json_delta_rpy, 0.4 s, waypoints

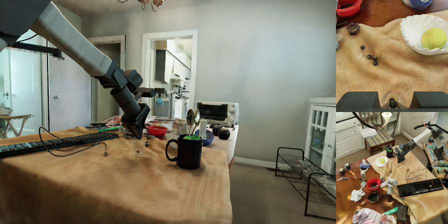R 514 149 80, 65 14 -74, 21 -98 0, 11. Camera 177 -388 235, 67 74 -9, 74 -67 5

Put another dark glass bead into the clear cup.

{"arm": {"position": {"x": -0.3, "y": -0.3, "z": -10.9}, "rotation": {"roll": -0.4, "pitch": 1.1, "yaw": 0.0}, "grip": 0.00}}
